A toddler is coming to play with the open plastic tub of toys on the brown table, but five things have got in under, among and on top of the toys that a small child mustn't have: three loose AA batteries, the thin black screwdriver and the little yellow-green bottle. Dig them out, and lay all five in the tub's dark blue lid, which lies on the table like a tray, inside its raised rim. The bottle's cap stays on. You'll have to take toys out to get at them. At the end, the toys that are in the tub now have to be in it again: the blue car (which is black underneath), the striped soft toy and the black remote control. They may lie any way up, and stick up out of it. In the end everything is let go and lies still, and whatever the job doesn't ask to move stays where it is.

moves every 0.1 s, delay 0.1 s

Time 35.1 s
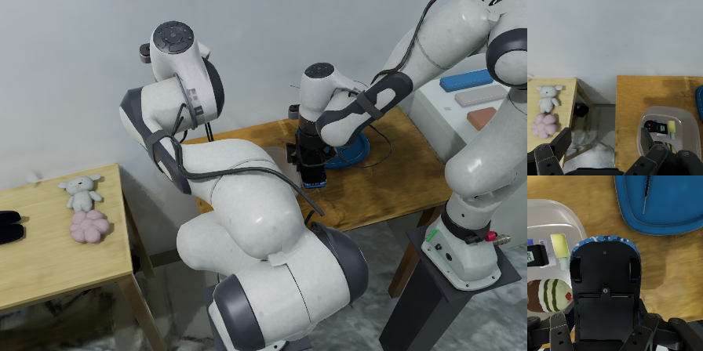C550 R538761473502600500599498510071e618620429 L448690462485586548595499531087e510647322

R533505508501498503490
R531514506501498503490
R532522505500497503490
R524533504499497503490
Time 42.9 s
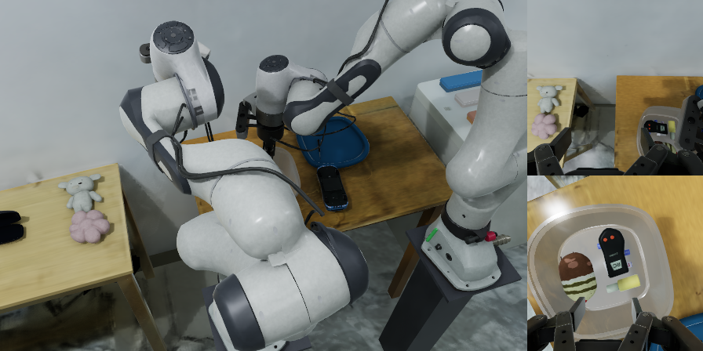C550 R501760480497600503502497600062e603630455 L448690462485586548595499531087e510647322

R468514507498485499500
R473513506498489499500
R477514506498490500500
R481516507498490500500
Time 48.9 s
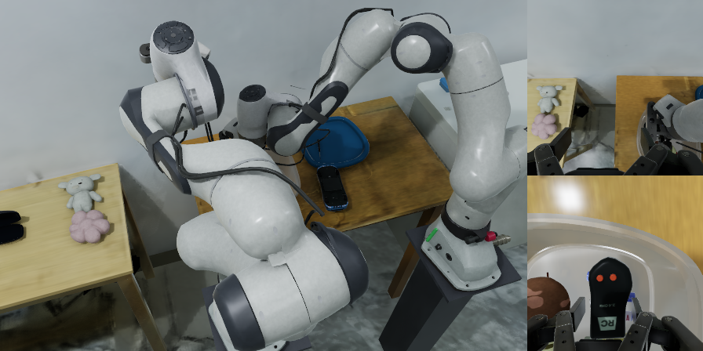C550 R491786483497600501480499598062e587649469 L448690462485586548595499531087e510647322

R499499501
R499499501
R499499501500501500460
R499499500500500500460
R500499500500500499460
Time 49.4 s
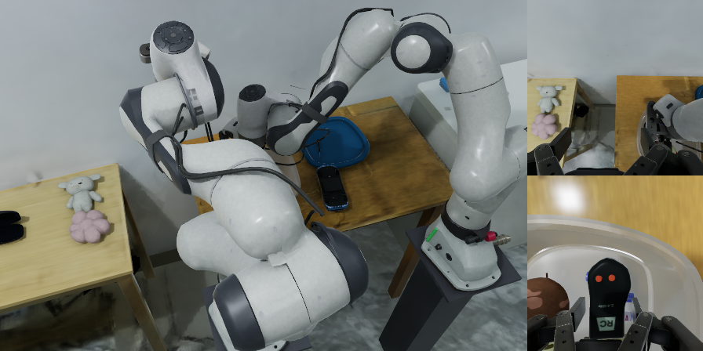C550 R491786483497600501480499598046e587649469 L448690462485586548595499531087e510647322

R500500500500500499460
R501500500500500499460
R501500500500500499460
R501500500500500499460
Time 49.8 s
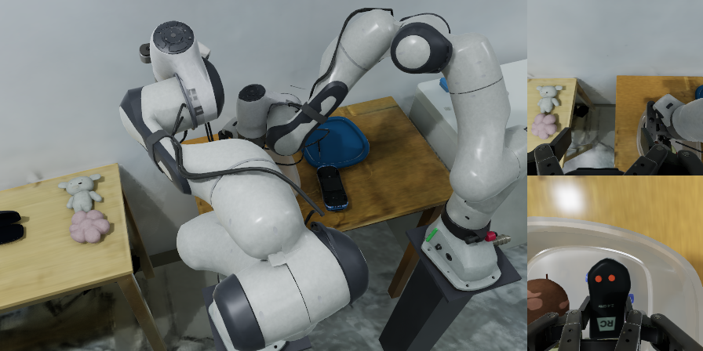C550 R491786483497600501480499598044e587649469 L448690462485586548595499531087e510647322

hold
hold
hold
hold
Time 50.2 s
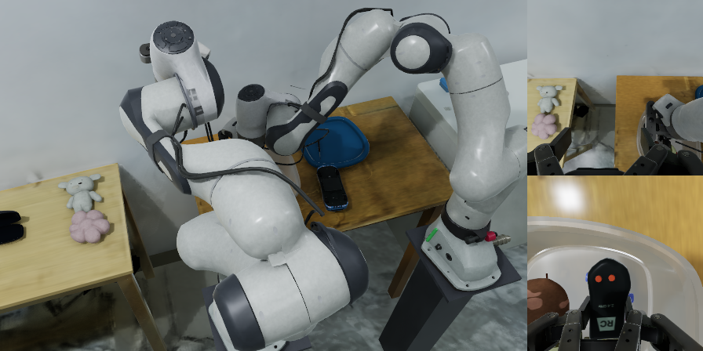C550 R491786483498600501480499598044e587649469 L448690462485586548595499531087e510647322

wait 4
R503487498
R504474496
R506459495499506500490
R507445494499512500490
R510439497499518500490
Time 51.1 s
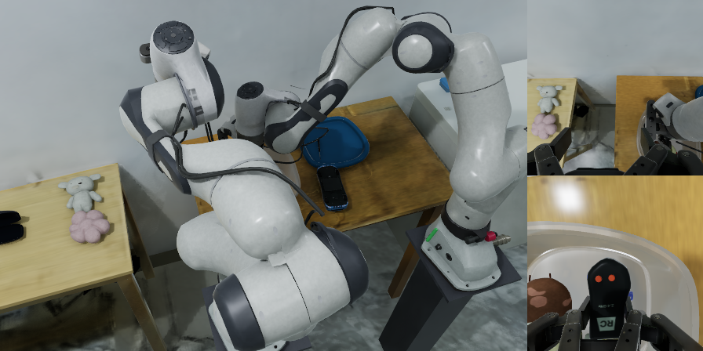C550 R490781482498600501484499599044e589646467 L448690462485586548595499531087e510647322

R513440500500522500490
R518450506500525500490
R522460511499526501490
R526473520499527501490
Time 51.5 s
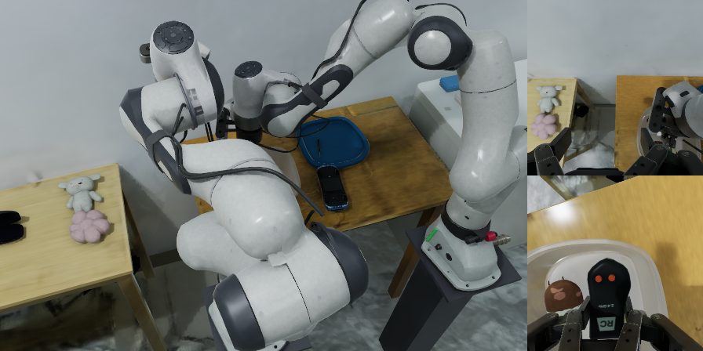C550 R491765485498600502508498600044e593639463 L448690462485586548595499531087e510647322

R528481528499527500490
R530488535499527500490
R530492539499526500490
R523494527499519501490
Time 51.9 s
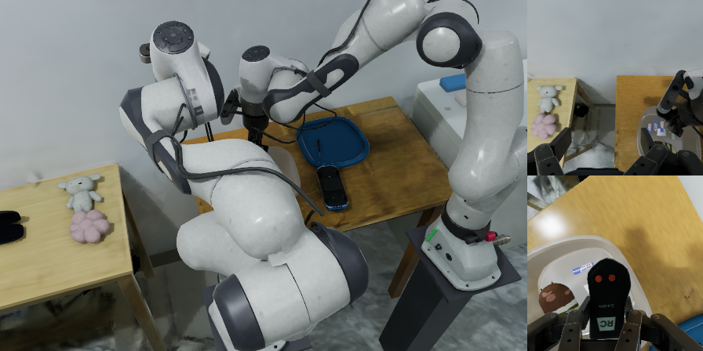C550 R497762496499600502534498594044e597637462 L448690462485586548595499531087e510647322

R522494527499519501490
R521493528499521501490
R516492521499517501490
R517492527499518502490
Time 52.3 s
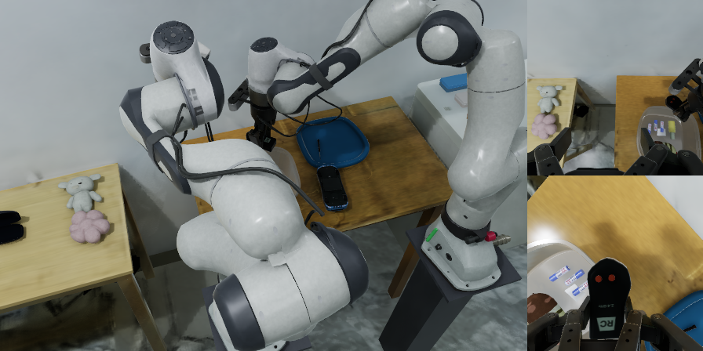C550 R502763505500600502551498586044e598637463 L448690462485586548595499531087e510647322

R517491532499520502490
R514491525499517502490
R514494528499519502490
R514497528499521502490
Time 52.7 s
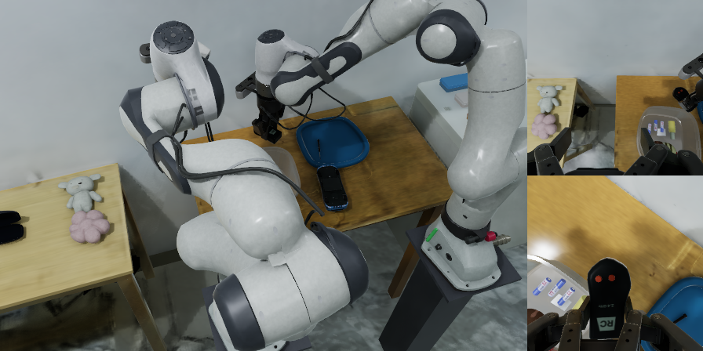C550 R507762515500600503567498574044e599637465 L448690462485586548595499531087e510647322

R513505528498524502490
R512512527498526502490
R507524520498527502490
R502533515498527503490
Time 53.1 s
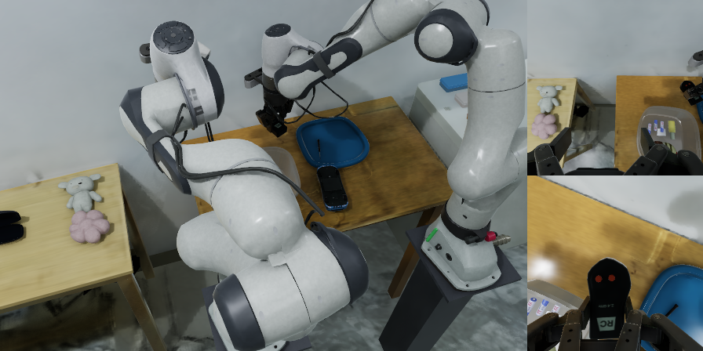C550 R512765522501600503582497557044e599638466 L448690462485586548595499531087e510647322

R497541508499526503490
R494543503499524503490
R493535501499519503490
R494528500499512502490
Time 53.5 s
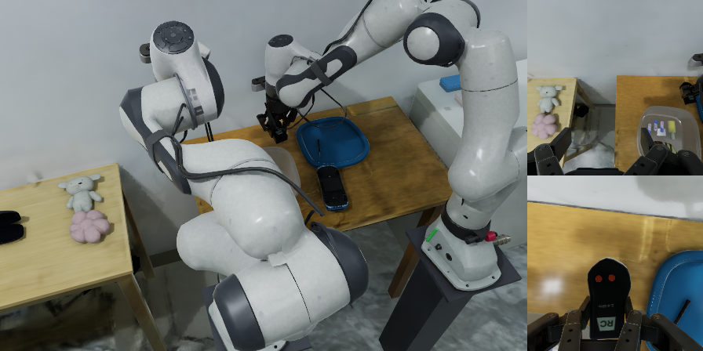C550 R513777524501600502593498536044e596643470 L448690462485586548595499531087e510647322

R495521501499507502490
R496517502500504502490
R497514502500503503490
R497512501500502503490
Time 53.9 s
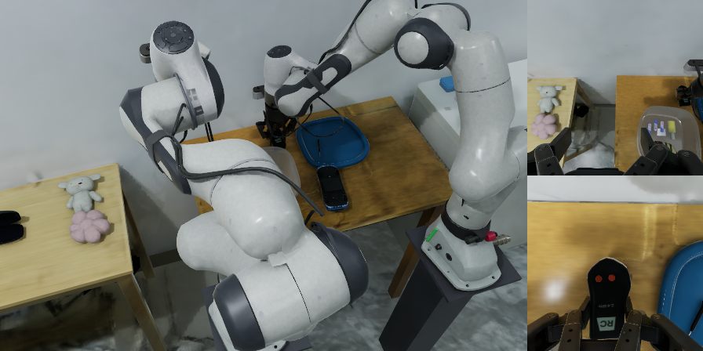C550 R512785523501600501595499531044e593646472 L448690462485586548595499531087e510647322

R498510501
R498509501
R499508501
R499509501
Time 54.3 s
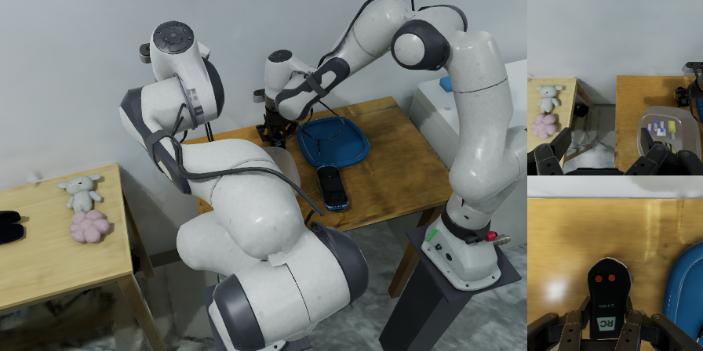C550 R512787523501600500595499531044e592648473 L448690462485586548595499531087e510647322

R498507501
R498504501
R498501502
R498499502
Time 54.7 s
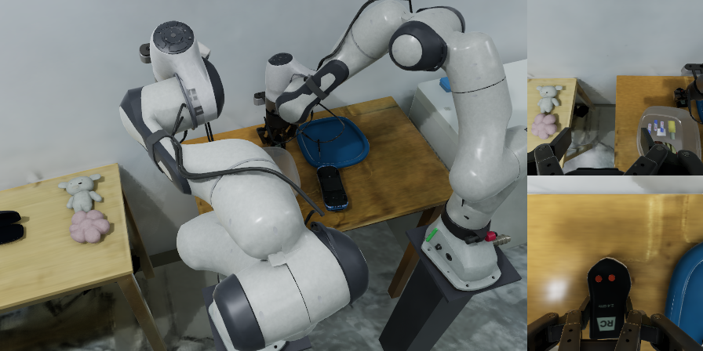C550 R513789523501600500595499530044e592649474 L448690462485586548595499531087e510647322

R498499502
R498499502
hold
R500500500501501501516
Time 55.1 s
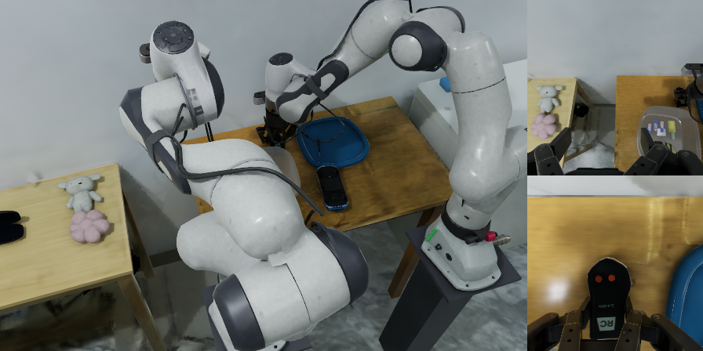C550 R512789524500600501595500530044e592649474 L448690462485586548595499531087e510647322

R500500499500501500516
R501500498500501500516
R501500497500500500512
R502500498
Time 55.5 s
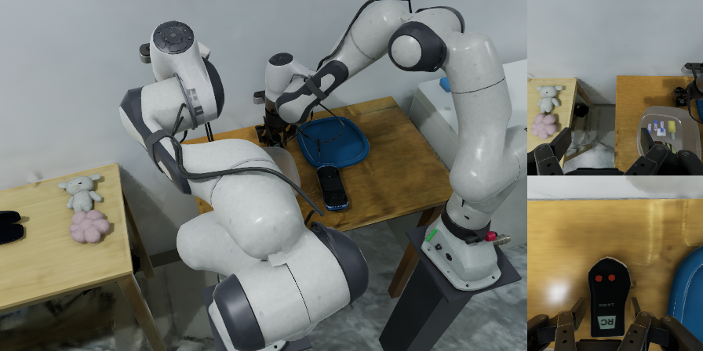C550 R511789524499600502596500530060e591649473 L448690462485586548595499531087e510647322

R502500498
R502500498
R502500499
R502499499
hold
hold
R501498500
R501498500
R501498500
R501498500
R501498500
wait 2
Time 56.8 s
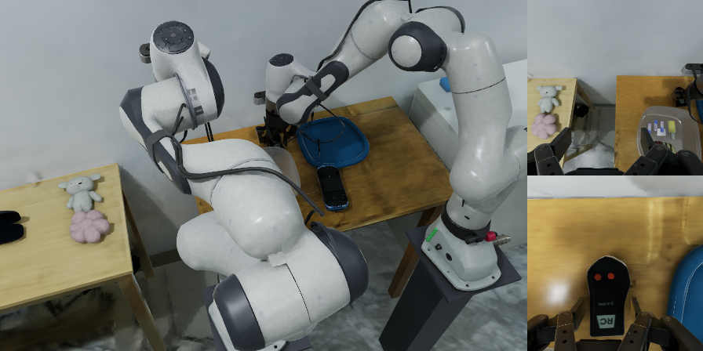C550 R512789524499600502596500529060e592648473 L448690462485586548595499531087e510647322

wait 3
R500487500
R500474499
R500452499500501498500
R502435496500501496500
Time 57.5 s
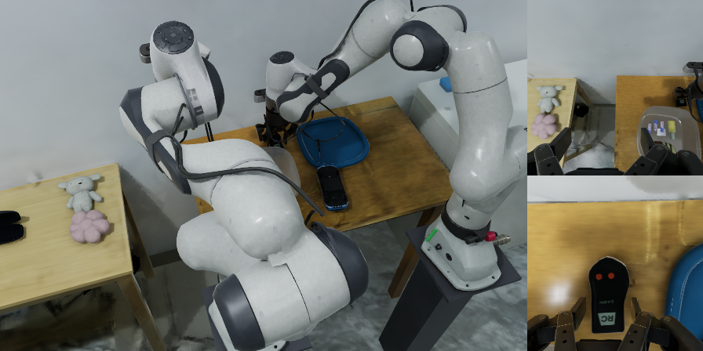C550 R512782524499600502596500528060e594644470 L448690462485586548595499531087e510647322

R498429482500501494479
R494430469501501493479
R490452457501502494480
R488475451501503494495
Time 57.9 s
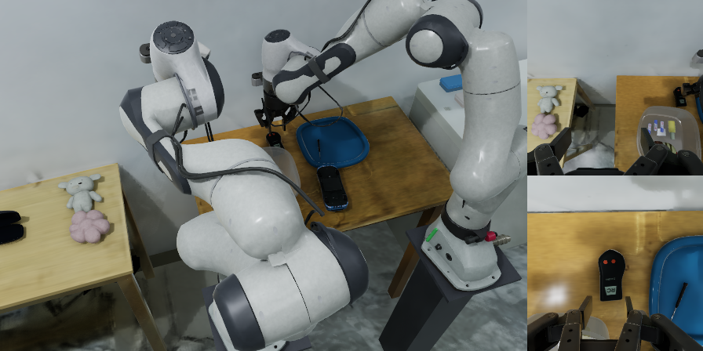C550 R510764519504600503596495528038e596638463 L448690462485586548595499531087e510647322

R488493449501504495500
R493502465501503496500
R494504467501503496500
R494502470501503496500
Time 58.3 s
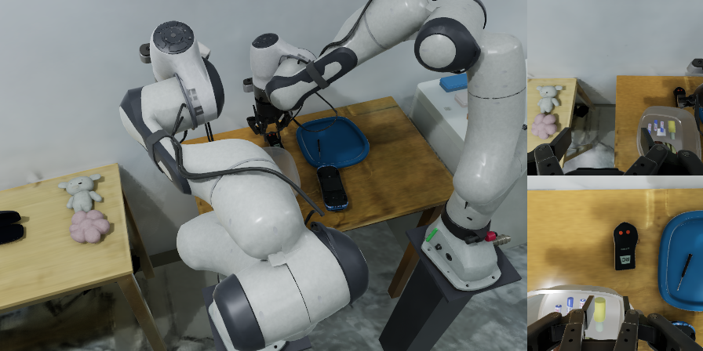C550 R507762504508600503596492526039e595634456 L448690462485586548595499531087e510647322

R494500470502503496500
R493498471502502496500
R496497481502502496500
R498499486503502496500
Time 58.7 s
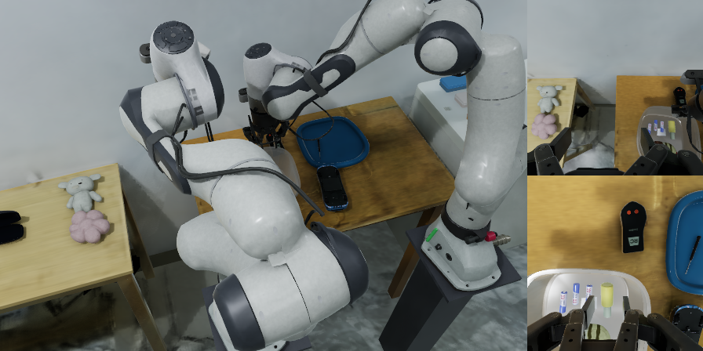C550 R504762494510599502596489524039e594634454 L448690462485586548595499531087e510647322

R499501490503502496500
R499503491503502496500
R499503492503501496500
R498503493503501497500
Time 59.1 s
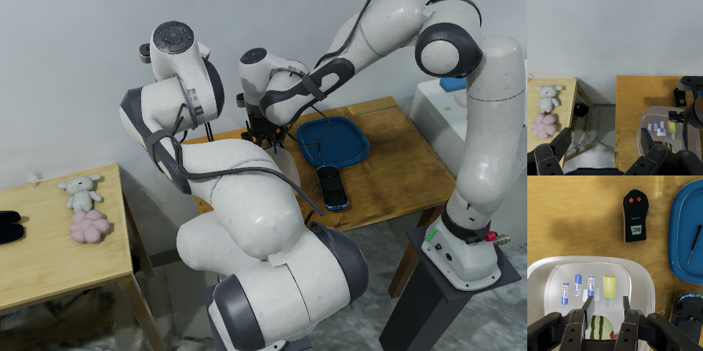C550 R504763491512599502596487523039e593634453 L448690462485586548595499531087e510647322

R498504495504501497500
R497504495504501497500
R497505495503501497500
R497504497503501497500
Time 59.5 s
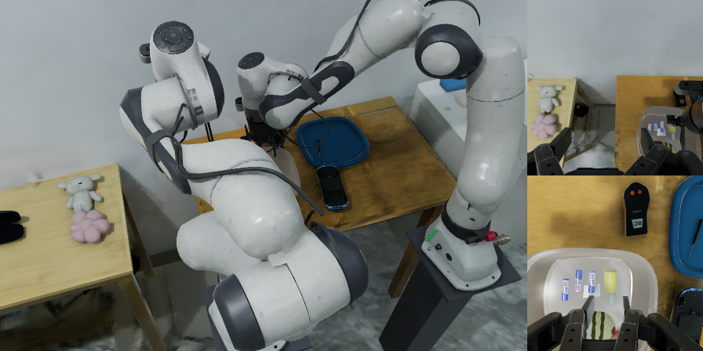C550 R504763487514599503596486523039e593634452 L448690462485586548595499531087e510647322

R498503500503501497500
R498503503503501498500
R498503505503501498500
R497503505503501498500
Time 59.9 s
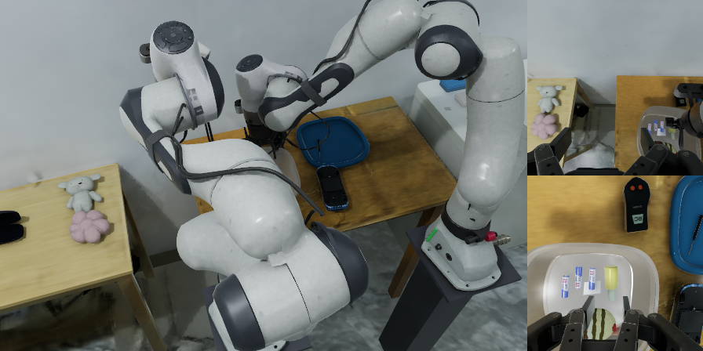C550 R504763487514599503596485522039e592634451 L448690462485586548595499531087e510647322

R497503505503501498500
R496503503
R495503502
R495502502
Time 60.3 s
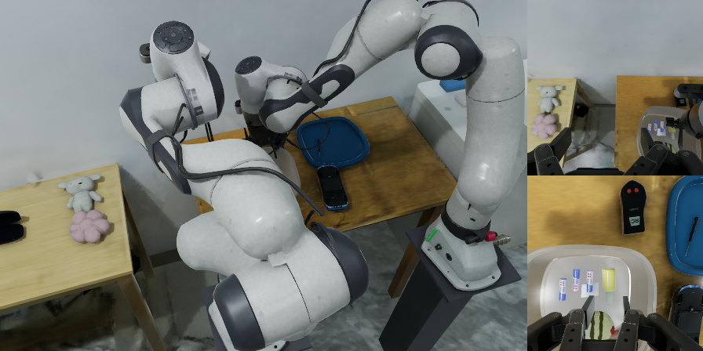C550 R504764487516599506596483521039e592634452 L448690462485586548595499531087e510647322

R495501503
R497500503
R498500502
hold
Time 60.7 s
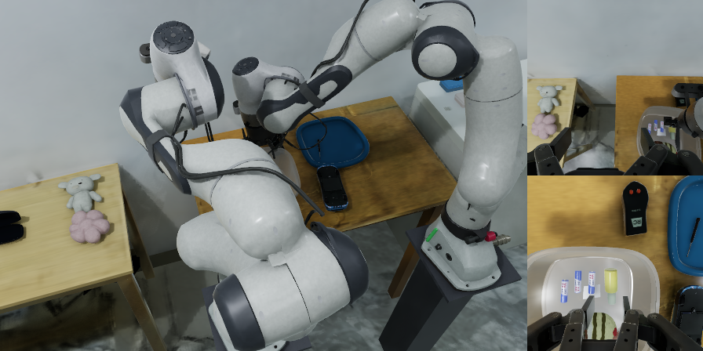C550 R503764488516599505596483521039e591635452 L448690462485586548595499531087e510647322

hold
hold
hold
hold
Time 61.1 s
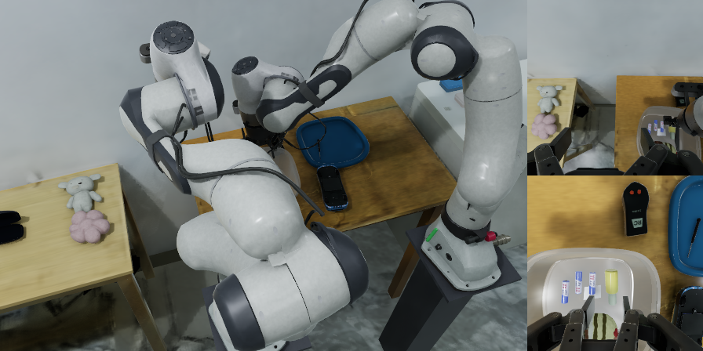C550 R503765488516599505596483521039e591636453 L448690462485586548595499531087e510647322

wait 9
R501508502499498502500
R500516503498498503500
R501530503498498503500
R502542503498498503500
R504547501498498502500
R506546501499498502500
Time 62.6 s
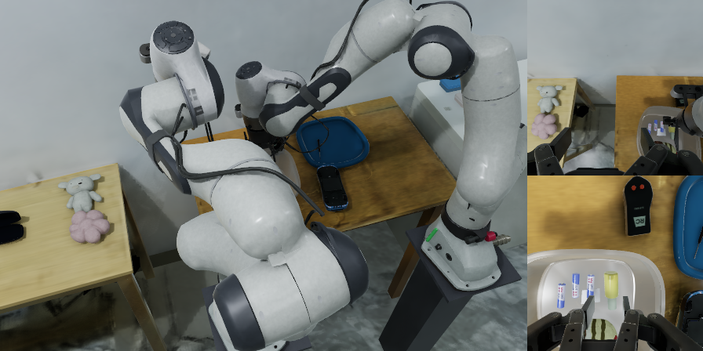C550 R504772488515599504596485522039e590638455 L448690462485586548595499531087e510647322

R505537501
R503523502
R501511502
R499504503
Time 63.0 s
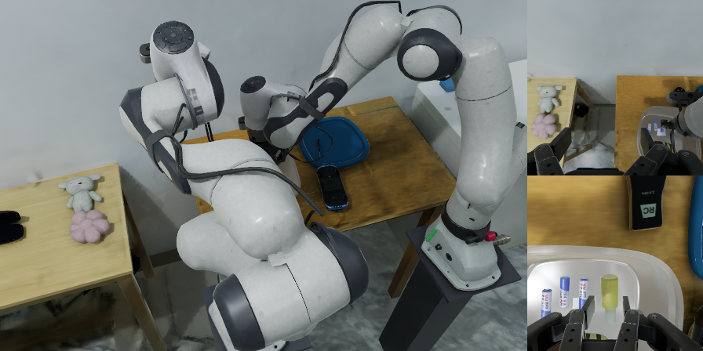C550 R506782488514599503596485523039e587641458 L448690462485586548595499531087e510647322

R499501503
R499501503
R499501503
R501507503
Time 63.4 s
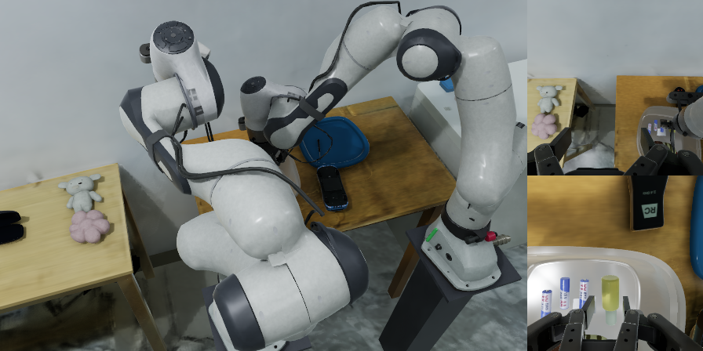C550 R506782489513599503596486523039e587641458 L448690462485586548595499531087e510647322

R502512501
R503516500
R502517499
R501516499
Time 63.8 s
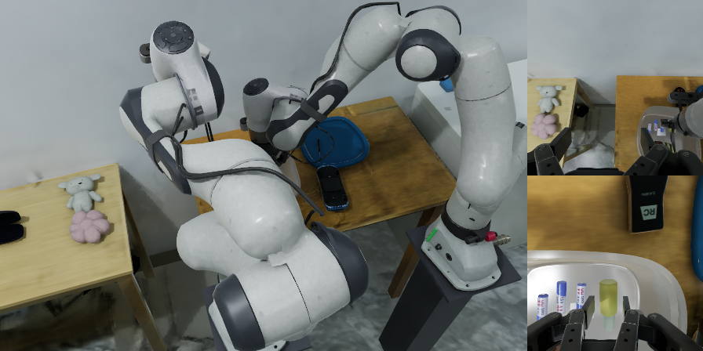C550 R507784489513599504596487523039e586642458 L448690462485586548595499531087e510647322

R499512499
R499511499
R499510499
R499511499
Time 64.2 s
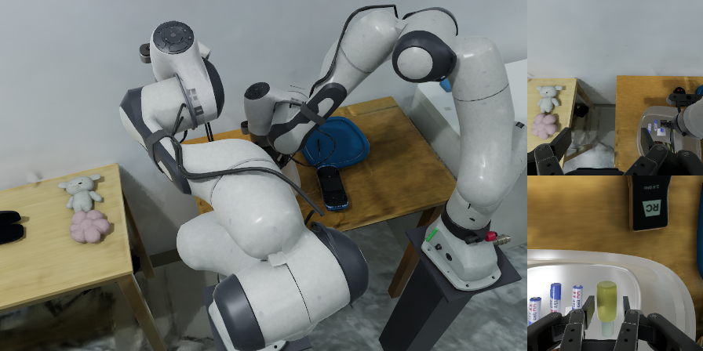C550 R507787489513599503596487523039e585643459 L448690462485586548595499531087e510647322

R499511500
R499509499
R499507499
R498505499
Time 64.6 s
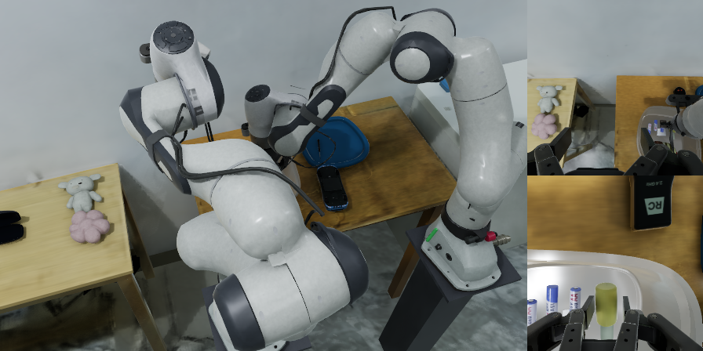C550 R507789489513599503596487524039e585644460 L448690462485586548595499531087e510647322

R498503499
R498503500
R498503500
R498503500500501500460
R498502500500501500460
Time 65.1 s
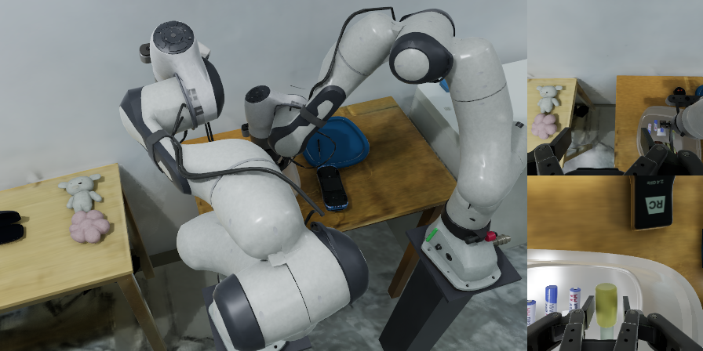C550 R507790489513599504596487524033e584644459 L448690462485586548595499531087e510647322

R498502500500501500461
R498501500500500500473
R498501500500500500473
R498501500500500500473
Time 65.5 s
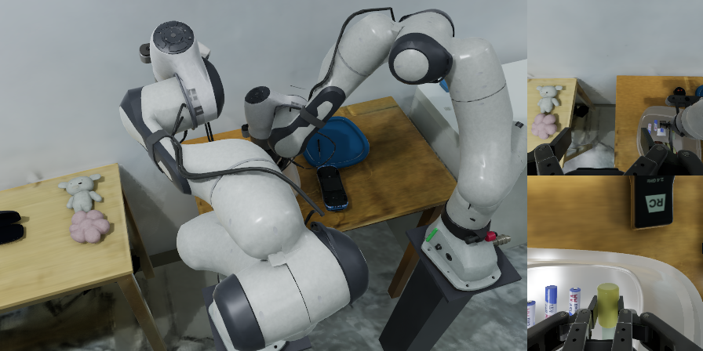C550 R507790489513599504596487523026e584644459 L448690462485586548595499531087e510647322

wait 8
R497488497
R494476494
R491456491
R490438489
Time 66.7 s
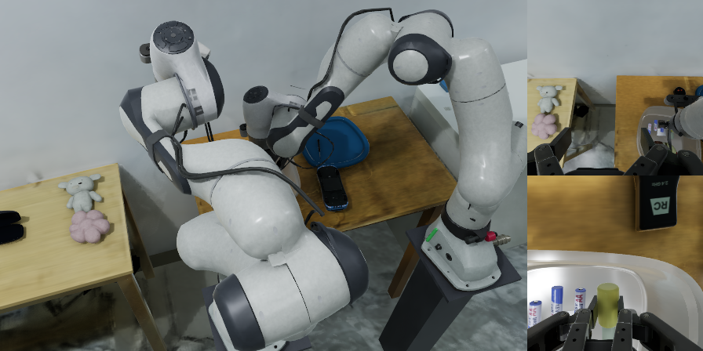C550 R504786489512599505596487524026e585642458 L448690462485586548595499531087e510647322

R498422492498501501490
R507414495498501503490
R525431504497500503490
R541451512497498503490
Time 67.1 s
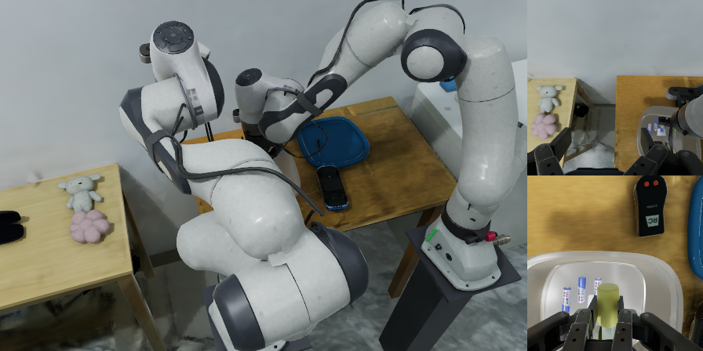C550 R501768489510599505597489521026e590637454 L448690462485586548595499531087e510647322

R553471516496498502490
R558486517496498502490
R556491517496498502490
R554492516497498503490
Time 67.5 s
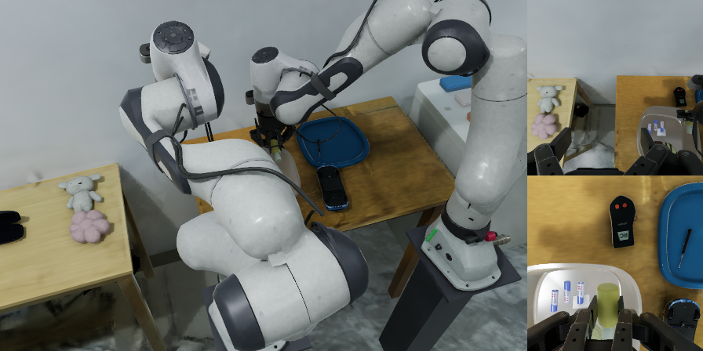C550 R513763497510599504597490522026e598631452 L448690462485586548595499531087e510647322

R541491508498498503490
R541490509498498503490
R542489510498498503490
R547489514498498504490
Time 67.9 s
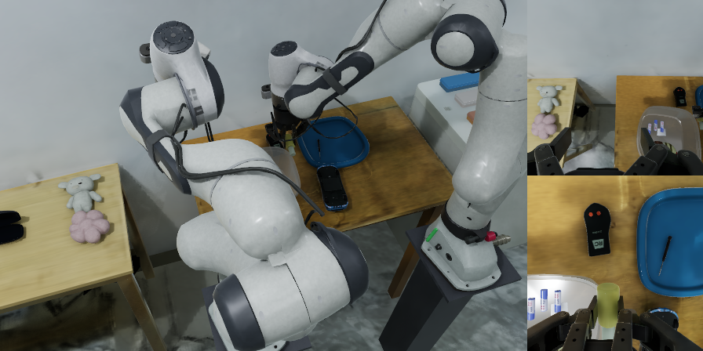C550 R524764504509600503597491522026e604629452 L448690462485586548595499531087e510647322

R540489510498499503490
R542489511498499503490
R543490511498498503490
R546490514499498504490
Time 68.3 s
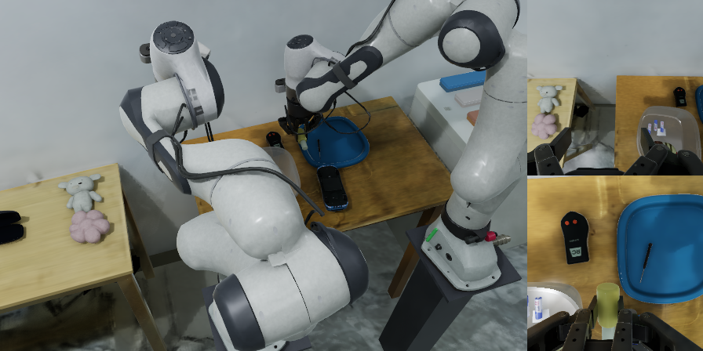C550 R533763509508600502597492522026e607627452 L448690462485586548595499531087e510647322

R538490509499498504490
R540490510499498504490
R541490510499498504490
R546490513499498504490
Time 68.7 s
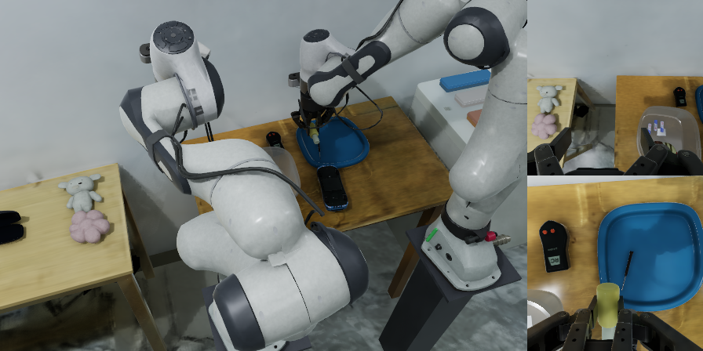C550 R542763516506600502597493522026e611626451 L448690462485586548595499531087e510647322

R538491508499499504490
R537499508499499504490
R536506507499498504490
R537512508498498504490
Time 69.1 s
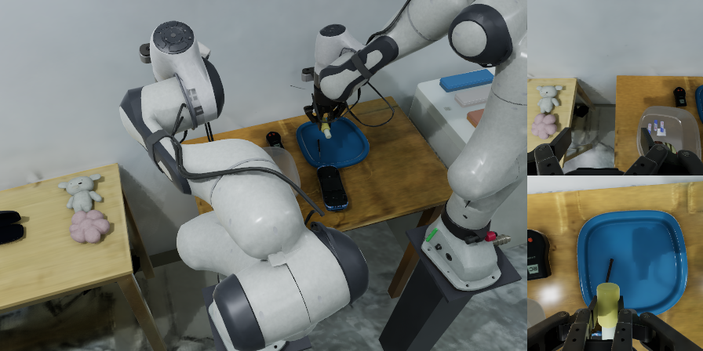C550 R552764522505600502597495522026e614625452 L448690462485586548595499531087e510647322

R531524505498498504490
R522535502498499504490
R513541498498499504490
R507534495498498504490
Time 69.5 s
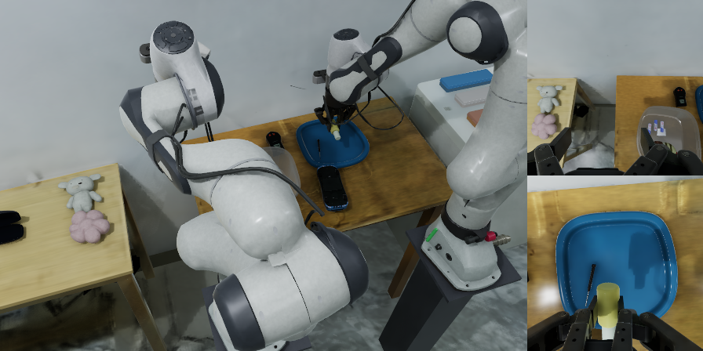C550 R559773525503600502598497522026e613627456 L448690462485586548595499531087e510647322

R506530494498498503490
R506523495499498503490
R507517496
R507514496
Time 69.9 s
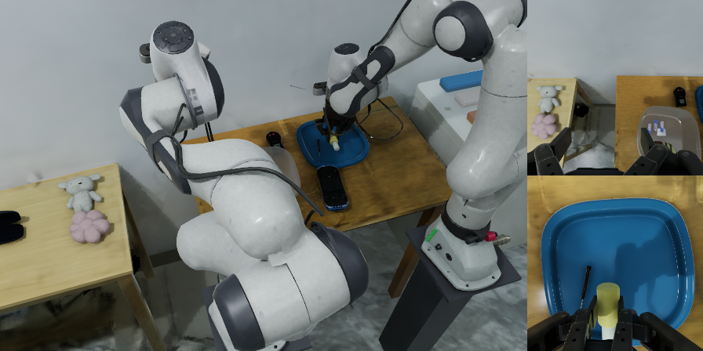C550 R559783524501600501598499522026e610630462 L448690462485586548595499531087e510647322

R508511496
R508508496
R507507496
R507506496
